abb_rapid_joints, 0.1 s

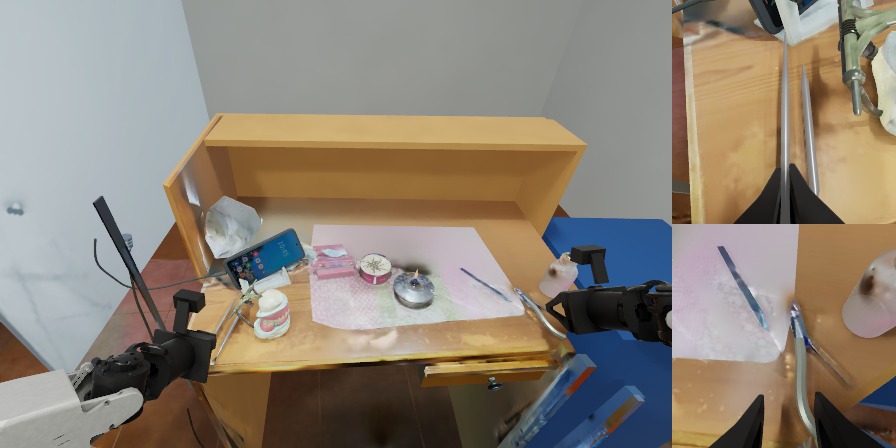R joints -39 -83 56 120 -100 -30 -32, 551 -357 79, 66 11 -74, 15 -99 -1, 31. L joints 23 80 -51 -125 85 17 -33, 515 296 25, 75 -17 -64, -23 -97 0, 5. Torso joints -438. Base. Camera 155 61 577, 79 0 -61, 0 -100 0
T_ROB_R: MoveAbsJ [-39.1,-83.3,56.4,120.4,-100.3,-29.7,-31.9], vmax, fine, tool0;
T_ROB_R: g_MoveTo 30.8;
T_ROB_L: MoveAbsJ [22.5,79.6,-51.5,-125.2,85.4,17.3,-32.5], vmax, fine, tool0;
T_ROB_L: g_MoveTo 5.2;
Set_torso [-438.2];
Set_base [0.0,0.0,0.0];

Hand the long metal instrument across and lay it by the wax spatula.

T_ROB_R: MoveAbsJ [-38.8,-83.4,56.6,120.0,-99.7,-29.4,-31.3], vmax, fine, tool0;
T_ROB_R: g_MoveTo 32.4;
T_ROB_L: MoveAbsJ [20.4,78.8,-49.8,-124.6,84.5,17.3,-32.3], vmax, fine, tool0;
T_ROB_L: g_MoveTo 0.0;
Set_base [-0.2,0.0,0.0];
